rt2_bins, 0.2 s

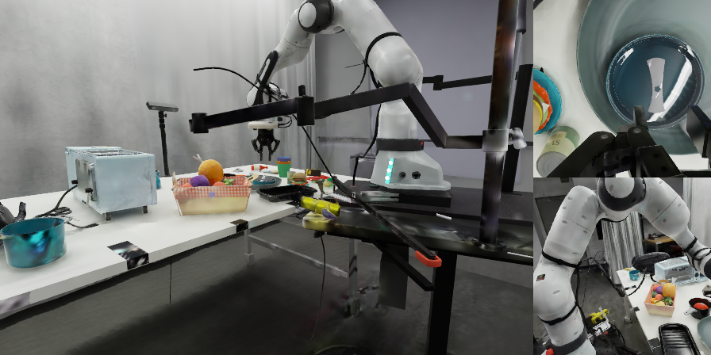R 575 -262 138, 1 -1 -100, 97 23 1, 36. Camera -40 1002 310, 43 -89 -19, -90 -43 0

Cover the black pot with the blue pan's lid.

0 131 127 105 124 123 131 149
